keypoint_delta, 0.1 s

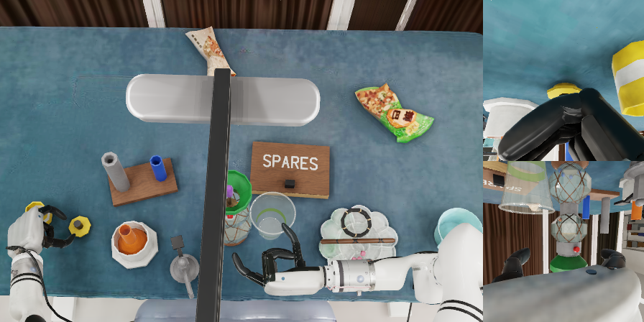R 38 1028 303, -49 26 83, -86 1 -51, 100, tips -2 74 140, -10 163 144, -18 70 92, -34 75 80, -51 77 69. L -379 1167 373, 61 71 35, -50 0 86, 40, tips -1 94 123, 16 130 147, 20 69 88, 37 74 78, 53 77 69. Camera 1209, 0 91 42, 100 0 0

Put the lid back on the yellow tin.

R500500500504500502496500497t500501500i500499500 L503504503502499496498499504
